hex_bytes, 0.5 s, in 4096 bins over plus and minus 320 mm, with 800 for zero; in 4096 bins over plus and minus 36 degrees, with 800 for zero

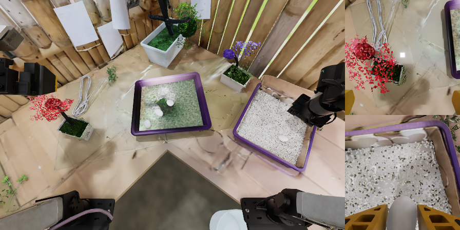R 476 467 258, 36 89 28, 65 -3 -76, 28. L -334 253 222, 2 89 46, 100 -1 -3, 94. Camera 560, 0 87 49, 100 0 0

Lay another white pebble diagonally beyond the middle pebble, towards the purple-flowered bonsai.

8017FD8037E4800808FFF800800800800800800000
